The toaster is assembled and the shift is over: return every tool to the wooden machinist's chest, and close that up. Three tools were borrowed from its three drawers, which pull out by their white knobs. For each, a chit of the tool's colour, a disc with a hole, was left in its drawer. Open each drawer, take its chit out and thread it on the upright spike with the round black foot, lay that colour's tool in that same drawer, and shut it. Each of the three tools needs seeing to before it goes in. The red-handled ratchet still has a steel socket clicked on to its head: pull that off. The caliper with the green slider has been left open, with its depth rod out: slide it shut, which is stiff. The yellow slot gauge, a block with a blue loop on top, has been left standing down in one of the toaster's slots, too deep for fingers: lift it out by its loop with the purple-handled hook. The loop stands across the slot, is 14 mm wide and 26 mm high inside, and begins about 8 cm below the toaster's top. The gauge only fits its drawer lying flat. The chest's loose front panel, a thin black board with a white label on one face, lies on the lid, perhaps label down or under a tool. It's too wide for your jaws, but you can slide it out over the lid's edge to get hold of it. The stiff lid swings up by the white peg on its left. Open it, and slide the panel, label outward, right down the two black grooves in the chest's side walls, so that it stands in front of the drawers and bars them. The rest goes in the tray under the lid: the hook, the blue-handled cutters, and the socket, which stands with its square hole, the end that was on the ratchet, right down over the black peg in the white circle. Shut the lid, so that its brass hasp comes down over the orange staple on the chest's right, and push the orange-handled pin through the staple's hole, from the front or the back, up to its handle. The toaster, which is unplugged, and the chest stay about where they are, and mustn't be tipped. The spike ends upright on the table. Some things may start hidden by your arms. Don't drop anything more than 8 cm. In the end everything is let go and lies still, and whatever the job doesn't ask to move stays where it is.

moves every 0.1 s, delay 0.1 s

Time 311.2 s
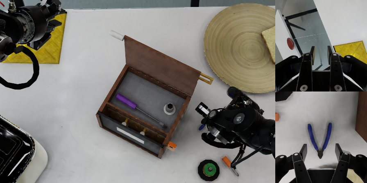C571 R558790325510593534420487559063e579673285 L453722374528579555538438569029e431645277

R500509499e490501503
R500506501
R499506501
R500508499
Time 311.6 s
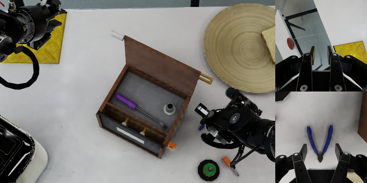C571 R558793325510594534420487559063e577675286 L453722374528579555538438569029e431645277

R500509499
R501506499
R501504498
R500502499e496498501
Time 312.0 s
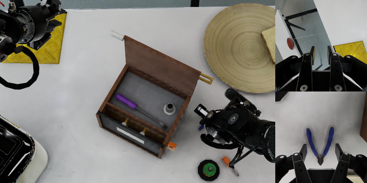C571 R558795325510594534420488559063e576676286 L453722374528579555538438569029e431645277

Re496498501
hold
hold
hold
